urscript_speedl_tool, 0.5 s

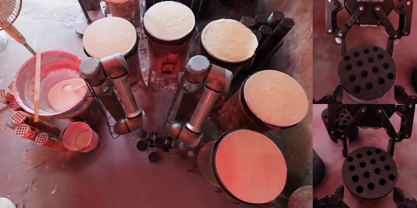R 70 1782 281, -53 83 18, 31 -1 95, 88. L 2 1781 301, 53 83 -18, -30 -1 -95, 87. Camera 1834, 0 93 37, 100 0 0

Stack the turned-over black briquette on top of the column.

speedl(in_tool([0.003, 0.000, 0.001, 0.00, 0.00, 0.00]), a=5) # right
rq_move(0) # right
speedl(in_tool([0.003, 0.001, 0.002, 0.00, 0.00, 0.00]), a=5) # left
rq_move(0) # left
